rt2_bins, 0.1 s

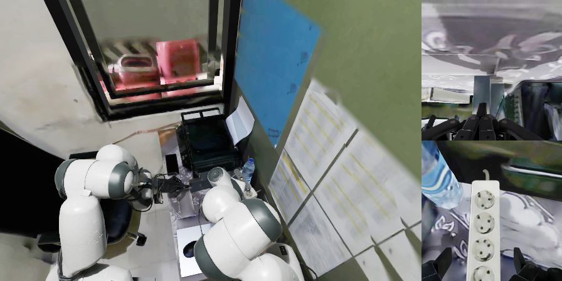R 448 -201 78, 19 -36 -92, -88 -47 0, 84. L 515 72 57, 25 -86 -44, 96 27 1, 0. Camera -115 -54 1175, 66 0 -75, 2 -100 2

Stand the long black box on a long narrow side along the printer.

0 128 128 128 128 128 128 15 128 127 128 128 128 128 255
